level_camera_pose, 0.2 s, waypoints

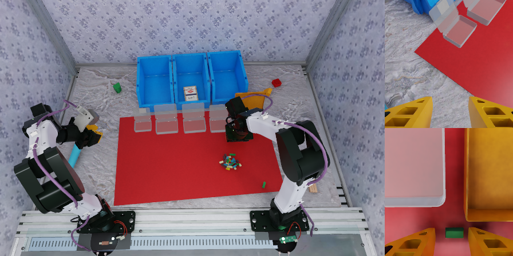R 171 932 500, -3 97 26, 100 1 7, 29. L -359 819 465, 53 71 47, 67 -1 -75, 33. Camera 950, -1 86 50, 100 1 0
R543733375497597526600501507029 L410705366553571547567499425033

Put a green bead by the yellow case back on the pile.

R544735374498596526600500506020
